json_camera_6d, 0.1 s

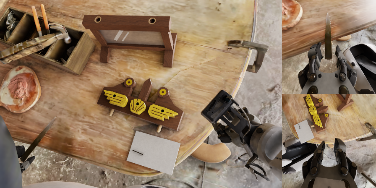R 199 59 698, -39 -25 89, 68 -73 9, 30. L -402 213 952, 63 -52 57, 77 51 -38, 43. Camera 851, -23 -33 -92
{"right": {"position": [0.199, 0.059, 0.698], "rotation": [-0.625, -0.637, -0.452, 0.677, -0.730, 0.094], "gripper": 0.030}, "left": {"position": [-0.402, 0.213, 0.952], "rotation": [0.095, -0.680, -0.727, 0.769, 0.514, -0.379], "gripper": 0.043}}

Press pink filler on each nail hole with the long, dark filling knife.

{"right": {"position": [0.199, 0.059, 0.698], "rotation": [-0.624, -0.637, -0.452, 0.677, -0.730, 0.093], "gripper": 0.031}, "left": {"position": [-0.404, 0.213, 0.952], "rotation": [0.102, -0.679, -0.727, 0.771, 0.515, -0.374], "gripper": 0.000}}
